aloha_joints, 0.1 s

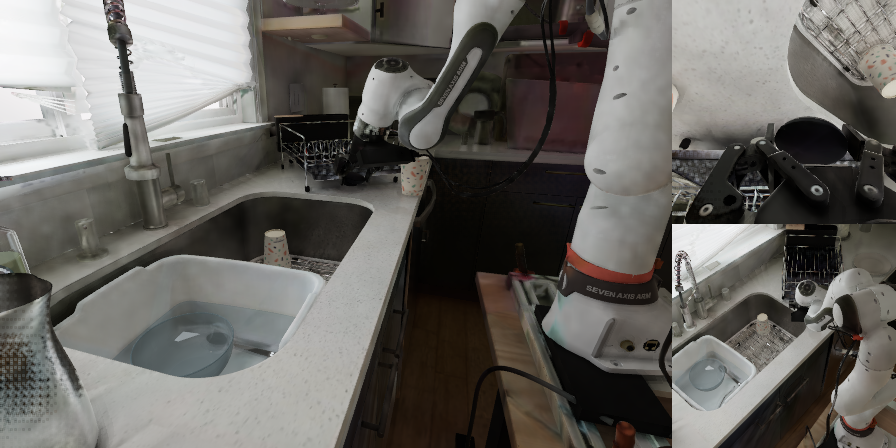R joints -30 4 -6 -137 -51 169 66, 503 -323 53, 31 -42 -85, 80 60 0, 72. Camera 296 625 305, 25 -90 -37, -96 -26 0
[-0.516, 0.071, -0.101, -2.394, -0.896, 2.956, 1.155, 0.86]

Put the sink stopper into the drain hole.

[-0.514, 0.070, -0.096, -2.393, -0.889, 2.954, 1.142, 0.59]
